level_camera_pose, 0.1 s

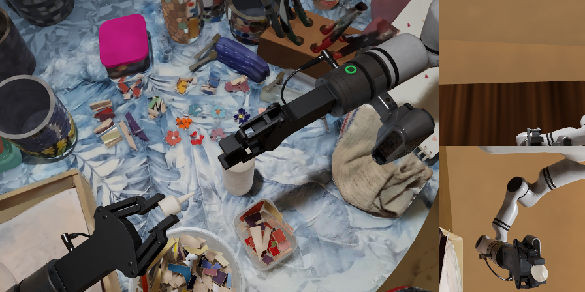R 15 499 179, -86 -3 -51, 2 -100 3, 39. L -66 502 107, 81 -31 50, 53 0 -85, 21. Camera 797, 0 94 35, 100 0 0
R504625295414497449502400503039 L484625277581469550553500415021

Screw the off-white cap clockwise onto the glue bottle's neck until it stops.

R503624294415496447503400501038 L483625277580466550553500415000
